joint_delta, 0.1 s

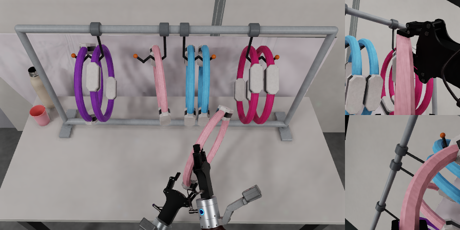R joints -12 14 -31 -122 61 -27 3, 419 -73 322, 87 15 47, 49 -35 -80, 23. L joints 8 20 42 -102 -4 -36 11, 374 -42 205, 73 -52 45, -58 -82 0, 55. Camera 1 1 1008, 62 -1 -79, -2 -100 -1

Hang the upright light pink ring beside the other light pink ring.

R500500500500500500500477 L493490501502501513503460
